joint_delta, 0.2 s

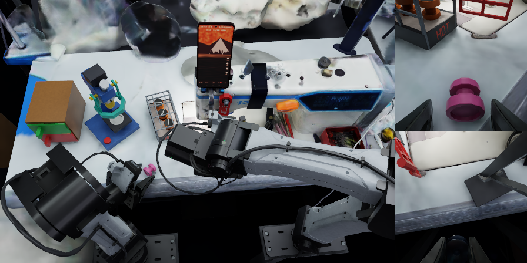R joints 64 81 67 -68 22 73, 169 -3 158, 39 -6 -92, -17 -99 0, 20. L joints 43 94 11 -4 68 86, 207 190 21, 65 -66 -37, -71 -70 1, 49. Camera -105 65 826, 47 -4 -88, -8 -100 0

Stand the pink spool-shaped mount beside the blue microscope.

R500500500500500500498 L495507495515503503501
